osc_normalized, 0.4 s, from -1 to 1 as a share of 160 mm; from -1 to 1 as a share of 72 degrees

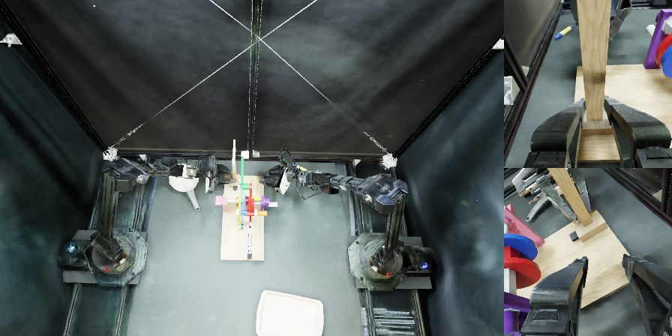R 306 -54 71, 20 88 -43, 87 -36 -33, 33. L 312 62 51, 0 -96 -26, -100 -1 1, 18. Camera -218 11 1249, 43 -1 -90, 2 -100 2

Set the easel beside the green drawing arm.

[0.000, 0.000, 0.000, 0.000, 0.000, 0.000, -0.12, -0.027, 0.000, -0.002, 0.000, 0.000, 0.000, 1.00]
